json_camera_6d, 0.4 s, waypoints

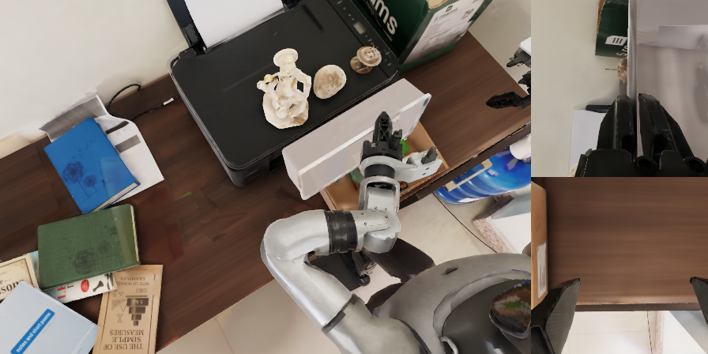R 502 -177 661, -11 -7 99, 85 -52 5, 81. L 213 -106 577, 21 -88 43, 12 46 88, 6. Camera 763, -1 -28 -96
{"right": {"position": [0.502, -0.177, 0.661], "rotation": [-0.512, -0.851, -0.118, 0.852, -0.521, 0.055], "gripper": 0.081}, "left": {"position": [0.213, -0.106, 0.577], "rotation": [0.971, 0.133, -0.199, 0.117, 0.464, 0.878], "gripper": 0.006}}

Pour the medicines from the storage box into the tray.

{"right": {"position": [0.503, -0.176, 0.661], "rotation": [-0.511, -0.851, -0.120, 0.852, -0.520, 0.058], "gripper": 0.081}, "left": {"position": [0.192, -0.094, 0.571], "rotation": [0.952, 0.089, -0.294, 0.197, 0.559, 0.805], "gripper": 0.000}}
